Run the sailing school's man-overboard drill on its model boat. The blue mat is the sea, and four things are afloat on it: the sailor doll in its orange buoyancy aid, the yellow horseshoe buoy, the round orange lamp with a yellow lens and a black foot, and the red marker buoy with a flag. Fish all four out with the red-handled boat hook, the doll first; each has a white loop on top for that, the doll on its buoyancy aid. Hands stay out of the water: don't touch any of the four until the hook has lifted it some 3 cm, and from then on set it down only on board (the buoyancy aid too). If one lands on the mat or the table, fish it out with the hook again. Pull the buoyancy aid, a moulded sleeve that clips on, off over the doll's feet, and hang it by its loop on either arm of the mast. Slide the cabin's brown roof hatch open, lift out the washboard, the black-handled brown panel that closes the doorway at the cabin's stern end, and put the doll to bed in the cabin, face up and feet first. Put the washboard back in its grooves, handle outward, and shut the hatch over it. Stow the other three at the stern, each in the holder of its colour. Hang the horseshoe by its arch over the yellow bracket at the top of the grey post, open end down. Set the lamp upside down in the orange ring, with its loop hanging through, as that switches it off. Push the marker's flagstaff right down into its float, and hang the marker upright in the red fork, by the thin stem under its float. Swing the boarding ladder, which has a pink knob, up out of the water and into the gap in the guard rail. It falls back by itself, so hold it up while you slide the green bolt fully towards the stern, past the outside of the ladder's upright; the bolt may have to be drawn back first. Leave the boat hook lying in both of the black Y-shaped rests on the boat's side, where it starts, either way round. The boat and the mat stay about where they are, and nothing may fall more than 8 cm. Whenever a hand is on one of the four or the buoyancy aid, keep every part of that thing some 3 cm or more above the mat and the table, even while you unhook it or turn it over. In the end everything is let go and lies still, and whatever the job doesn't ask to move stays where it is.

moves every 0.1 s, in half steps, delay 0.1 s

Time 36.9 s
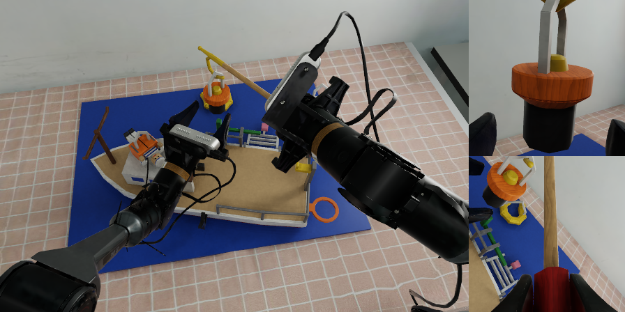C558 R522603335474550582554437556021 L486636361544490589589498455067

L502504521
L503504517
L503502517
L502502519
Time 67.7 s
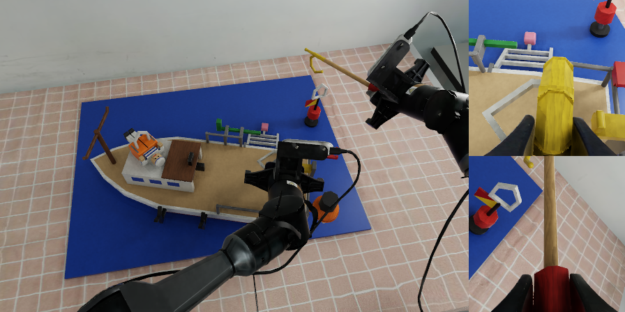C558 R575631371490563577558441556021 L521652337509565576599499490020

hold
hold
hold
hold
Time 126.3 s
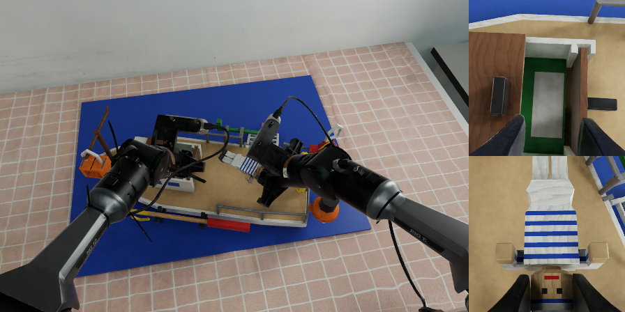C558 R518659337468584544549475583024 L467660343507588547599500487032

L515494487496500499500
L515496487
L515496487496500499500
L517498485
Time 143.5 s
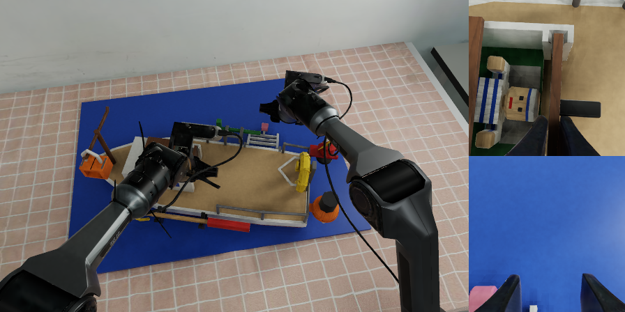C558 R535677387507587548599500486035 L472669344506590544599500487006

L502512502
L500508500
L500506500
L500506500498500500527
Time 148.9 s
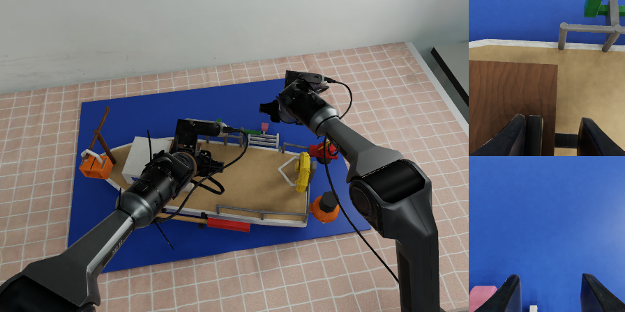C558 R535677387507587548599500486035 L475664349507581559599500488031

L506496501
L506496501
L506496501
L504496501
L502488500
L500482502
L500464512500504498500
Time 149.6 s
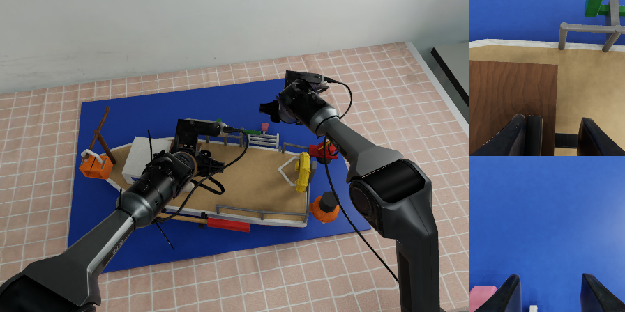C558 R535677387507587548599500486035 L475663349507581559599500488031

L498450520503508496500
L510444545505518495500
L518446567507526495500
L524476588507534497500
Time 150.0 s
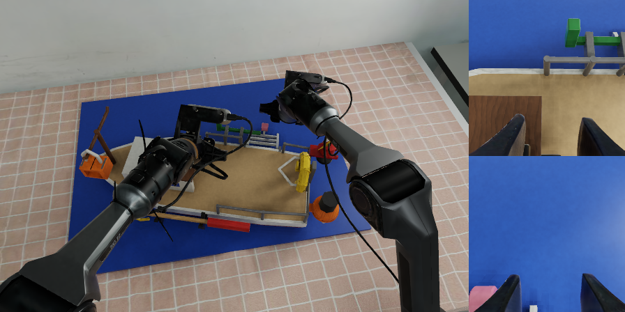C558 R535677387507587548599500486035 L481652358518576562597498475031

L525504603506540499500
L526530599506544499500
L525542590506542501500
L514542566504532501500
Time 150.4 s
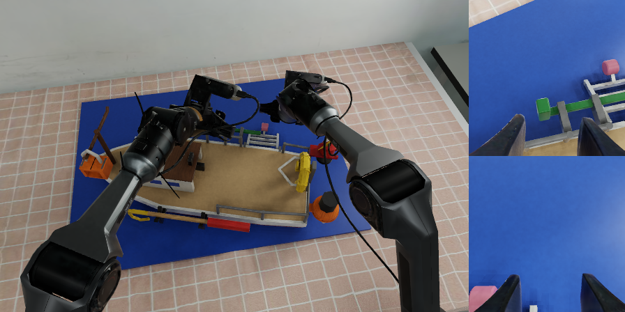C558 R535677387507587548599500486035 L487654374532573561589499455031

L505538546502524500500
L494526523498512500500
L484516511496506499500
L479510504
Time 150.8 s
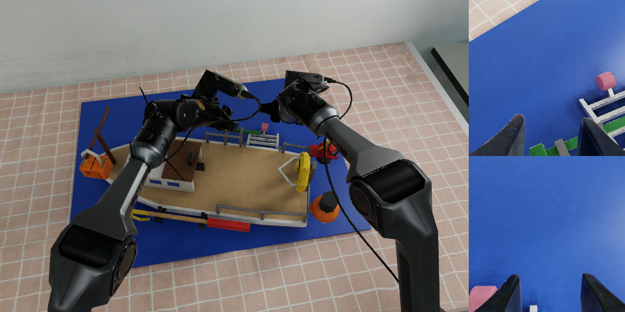C558 R535677387507587548599500486035 L490658379538571559584500445031

L479508502
L477510502
L479512502
L482510501
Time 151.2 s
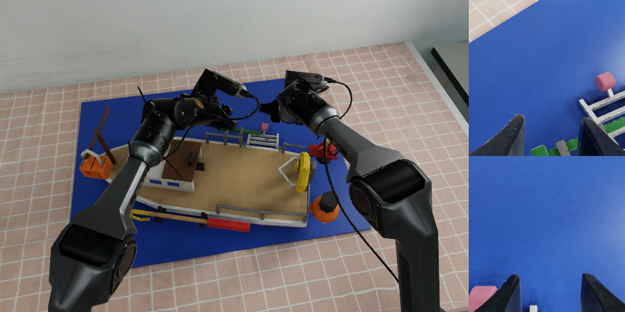C558 R535677387507587548599500486035 L489657380539571558584499445031

L488508500
L496504499
L500504498
hold
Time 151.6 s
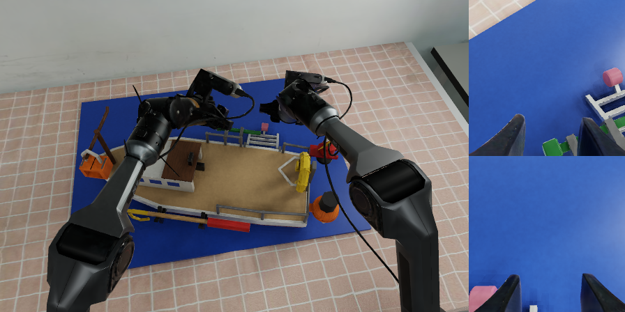C558 R535677387507587548599500486035 L488658380539572558584498446031

hold
L500508498
L500512498
L502524500
L502528502
L501534504
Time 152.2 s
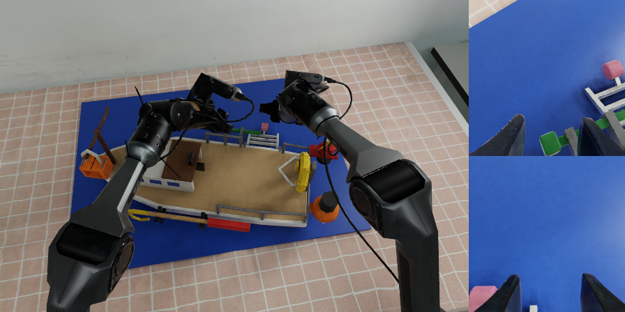C558 R535677387507587548599500486035 L487663379539573556584498446031

L504536503
L504526503
L504520503
L497510506
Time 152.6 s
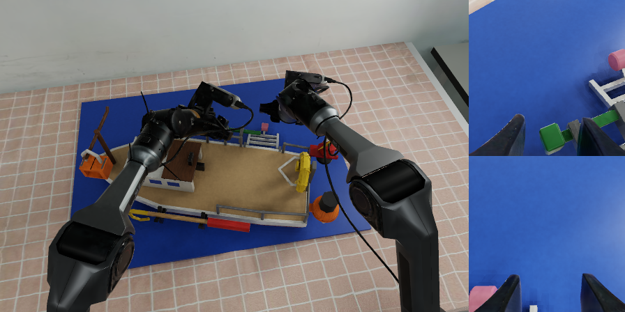C558 R535677387507587548599500486035 L487668379538573556584498445031

L491504506
L480500506
L468498508
L455494512
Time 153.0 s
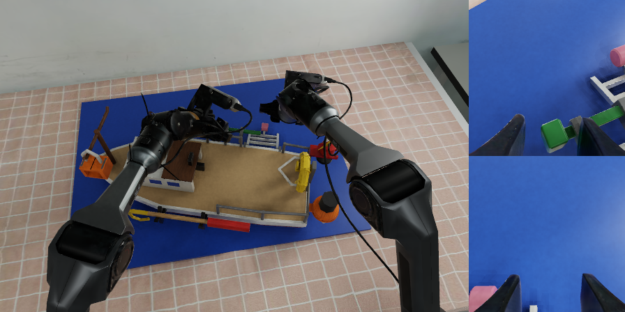C558 R535677387507587548599500486035 L486669379539573556584497445031

L449490513
L451488511
L451488511504496501500
L460488509
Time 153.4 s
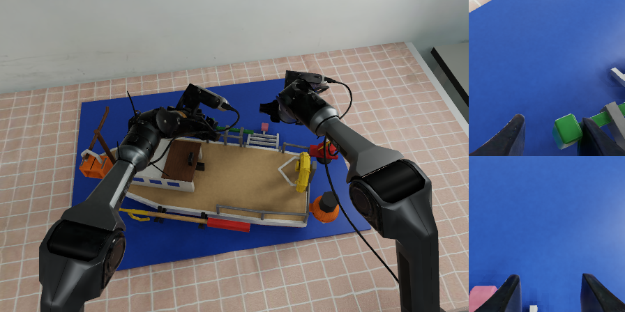C558 R535677387507587548599500486035 L479670380539573556583498445031

L468490506
R492500500 L477490506
R485500501 L482490507
R469500502 L487488506
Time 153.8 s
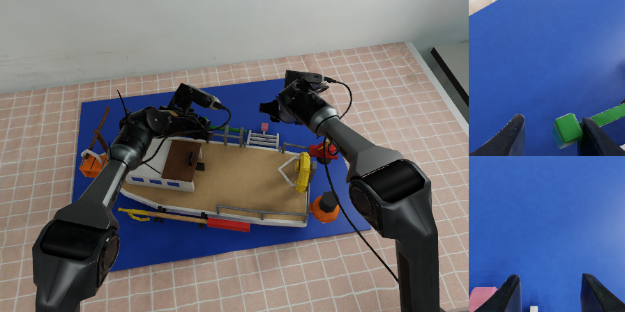C558 R534677388507587548599500486035 L476670381539573556584498445031

R453500503 L489488504
R442502503 L491484504
R442502503 L493478505
R465502501 L493478505
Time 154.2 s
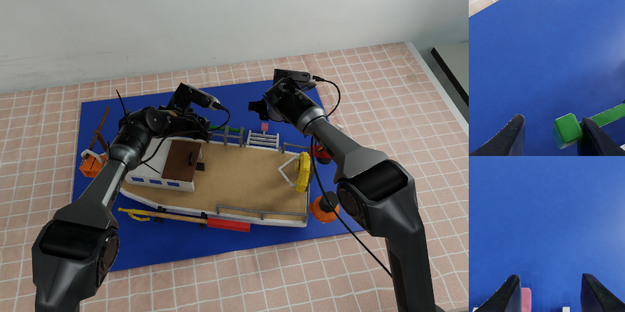C558 R525677388507587548599500486035 L476670381539573556584498445031

R477502502 L495464503
R485500501 L497452504
R493500503 L497452504
L500452502
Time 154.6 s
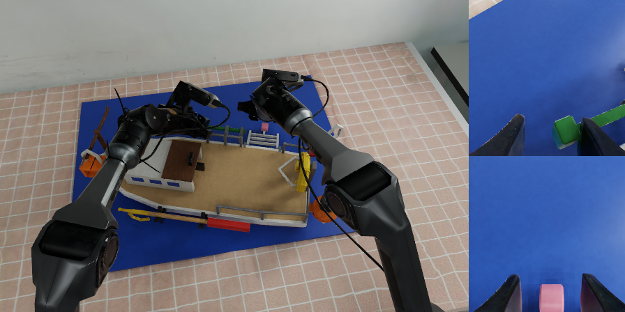C558 R521678389507587548599500486035 L476667381538573556584498446031

L500458502
L502460500
L502460500
L502464500
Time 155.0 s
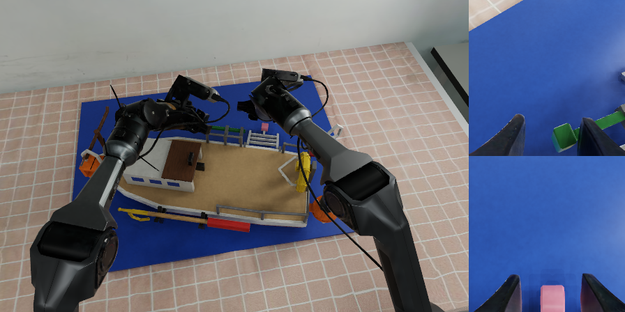C558 R521678389507587548599499486035 L476663381538573557584498446031

L504466501
L504466501
L502470500
L502474500
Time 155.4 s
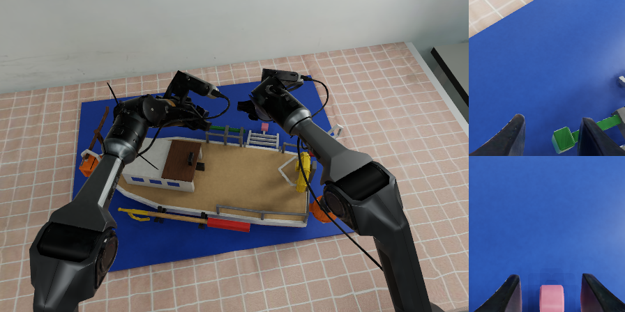C558 R521678389507587548599499486035 L475660381538573557584498447031

L502478500
L502480500
L502480500
L502480500
L504482501
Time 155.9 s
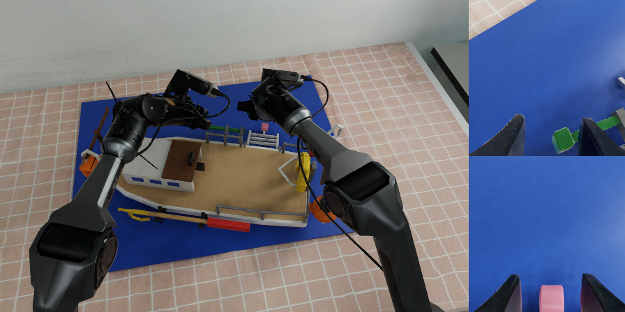C558 R521678389507587548599499486035 L475659381538573557585498447031

L504488501
L504496501
hold
hold
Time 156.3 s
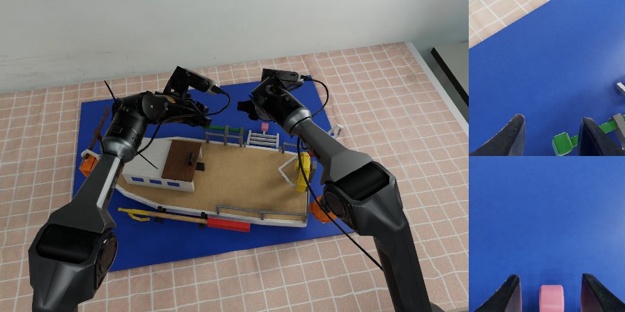C558 R521678389507587548599499486035 L476658381538572558585499447031

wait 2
R500506500 L484502497498502500494
R498510498498498502500 L468502496496504499494
R500524498496500501500 L454514493494514497482
R498534498494498501500 L440522495493518495485
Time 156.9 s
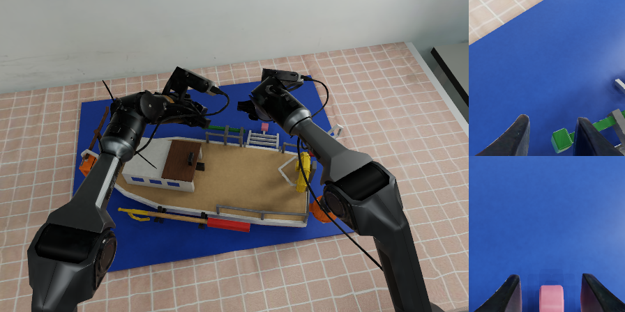C558 R521678389508588548599499486035 L474658380540573556583498444019

R497534495493498503500 L452522497493516495492
R496534497495498503500 L473536501493520493493
R496532499495498503500 L491544502493522493493
R498530502 L502546500495524493500
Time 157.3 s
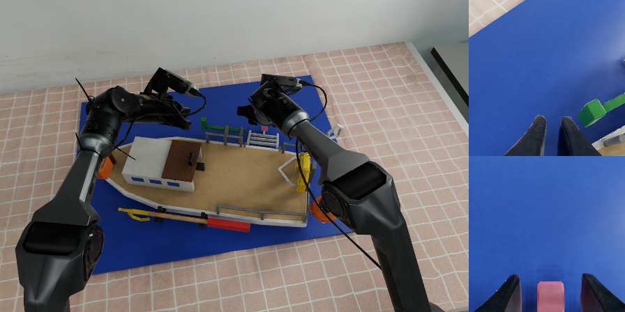C558 R521683388508589545599498486035 L467661381547573549577493436001

R498526500 L502540498495520493500
R498520502 L502530500497514493496
R500516502 L504522503499510496500
R500516502 L507518503499508496500
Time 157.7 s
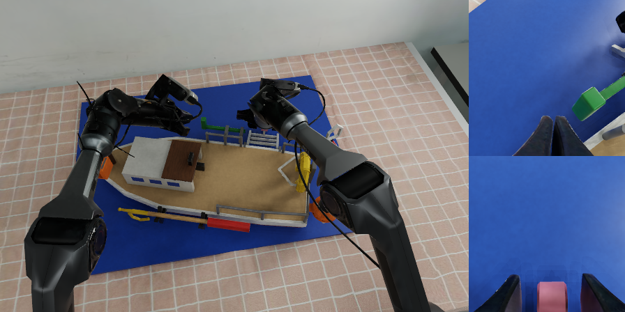C558 R521686387508589544599498487035 L469667381553573543570491429000

R500516502 L507520503499508496500
R500516502 L510520502499508496500
R500514502 L506516499499506496500
R500514502 L502512498
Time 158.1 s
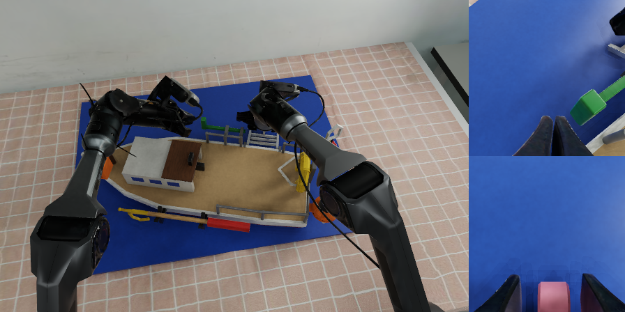C558 R521687387507590544599498487035 L470669382555572541568490427000

R499512504 L500508500
R499508504 L498508500
R501506504 L498508500
R501504504 L498508500
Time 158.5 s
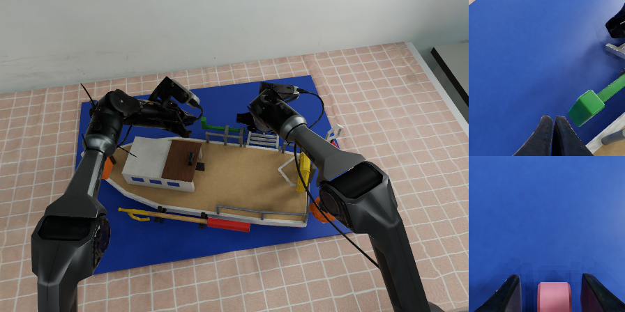C558 R521688387507590544599498487035 L470669382556572541567490427000

R499502504499500504465 L498506500
R501502504499500504465 L496506499
R502502502500500502480 L496504501
R497502504500500502483 L498502500
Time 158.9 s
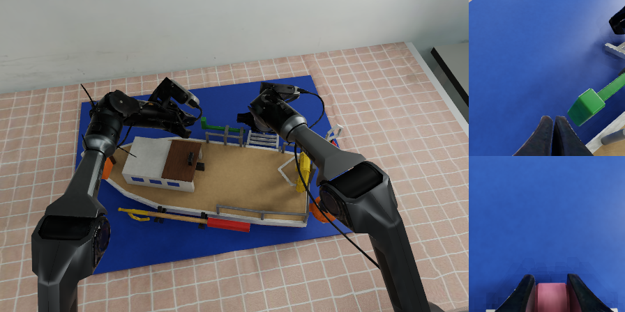C558 R521689387507590543599498486018 L470669382557571541567489426000

R499502504500500502483
R499502504500500502483
hold
hold
